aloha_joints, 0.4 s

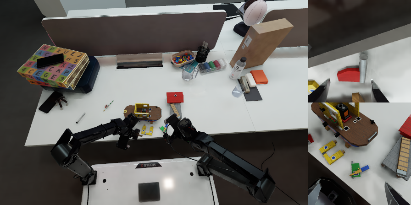R joints 41 45 28 -24 4 2, 208 -141 122, 58 44 -69, 59 -81 -1, 88. L joints -47 93 52 -34 -9 158, 234 90 24, 24 -6 -97, 39 92 4, 54. Camera -124 -36 981, 50 -3 -87, -7 -100 -1
[-0.826, 1.630, 0.905, -0.599, -0.164, 2.757, 0.62, 0.713, 0.794, 0.488, -0.426, 0.068, 0.040, 1.00]

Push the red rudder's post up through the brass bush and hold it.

[-0.824, 1.665, 0.888, -0.550, -0.168, 2.756, 0.60, 0.713, 0.794, 0.488, -0.426, 0.068, 0.040, 1.00]
